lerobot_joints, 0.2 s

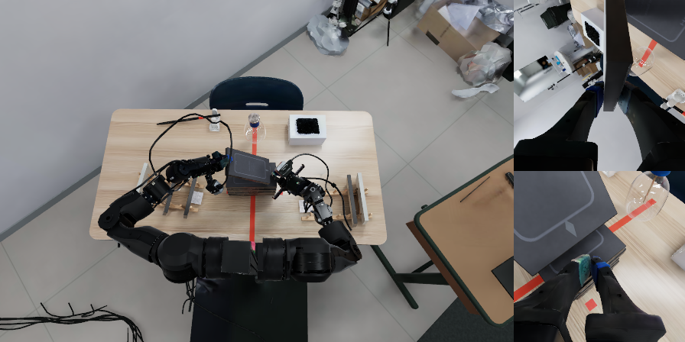R joints 8 37 -27 88 29 28 -20, 326 -85 147, 54 63 -56, 75 -66 0, 0. L joints -58 -62 70 107 48 -22 -25, 329 72 277, 44 -67 -59, -2 65 -76, 13. Camera -37 -37 1210, 33 1 -94, 1 -100 -1
{"right_j1.pos": 7.6, "right_j2.pos": 37.3, "right_j3.pos": -26.9, "right_j4.pos": 87.9, "right_j5.pos": 29.5, "right_j6.pos": 27.6, "right_j7.pos": -20.1, "right_grip.pos": 0, "left_j1.pos": -57.9, "left_j2.pos": -62.3, "left_j3.pos": 69.9, "left_j4.pos": 106.7, "left_j5.pos": 47.8, "left_j6.pos": -21.8, "left_j7.pos": -25.4, "left_grip.pos": 14}

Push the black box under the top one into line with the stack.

{"right_j1.pos": 7.6, "right_j2.pos": 37.3, "right_j3.pos": -26.9, "right_j4.pos": 87.9, "right_j5.pos": 29.4, "right_j6.pos": 27.6, "right_j7.pos": -20.1, "right_grip.pos": 0, "left_j1.pos": -56.5, "left_j2.pos": -61.8, "left_j3.pos": 71.1, "left_j4.pos": 105.3, "left_j5.pos": 48.9, "left_j6.pos": -18.5, "left_j7.pos": -24.7, "left_grip.pos": 0}
